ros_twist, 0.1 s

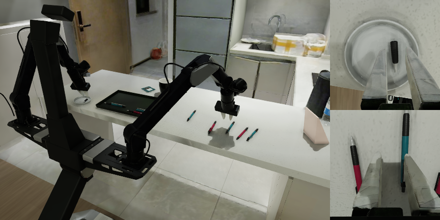R 481 -560 54, 46 -2 -89, -5 -100 -1, 25. L 366 299 51, 39 9 -92, 22 -97 0, 22. Camera -577 -764 662, 78 41 -48, 47 -88 0

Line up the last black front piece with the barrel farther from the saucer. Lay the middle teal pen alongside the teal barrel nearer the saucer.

right_twist: {linear: {x: 0.003, y: -0.027, z: -0.012}, angular: {x: -0.04, y: 0.02, z: -0.09}}
right_gripper: {position: 0.026}
left_twist: {linear: {x: -0.004, y: 0.001, z: 0.000}, angular: {x: 0.01, y: 0.01, z: 0.09}}
left_gripper: {position: 0.023}
